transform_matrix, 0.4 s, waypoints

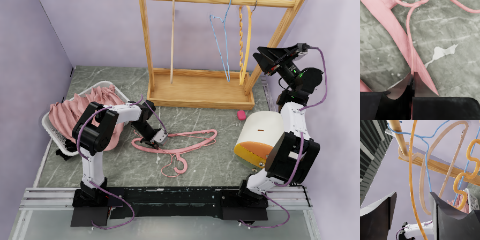R 410 -297 450, 74 60 29, 39 -4 -92, 48. L 229 73 19, -40 -58 -71, -84 54 3, 3. Camera -186 10 966, 52 -4 -86, 0 -100 4
right matrix: 0.545 0.388 0.743 0.410 -0.797 -0.035 0.603 -0.297 0.260 -0.921 0.290 0.450; gripper: 0.048
left matrix: -0.367 -0.838 -0.403 0.229 -0.603 0.545 -0.583 0.073 0.709 0.029 -0.705 0.019; gripper: 0.003

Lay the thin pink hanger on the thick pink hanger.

right matrix: 0.542 0.397 0.741 0.409 -0.797 -0.035 0.602 -0.295 0.265 -0.917 0.298 0.455
left matrix: -0.353 -0.842 -0.409 0.227 -0.601 0.539 -0.590 0.072 0.717 0.038 -0.696 0.020; gripper: 0.000
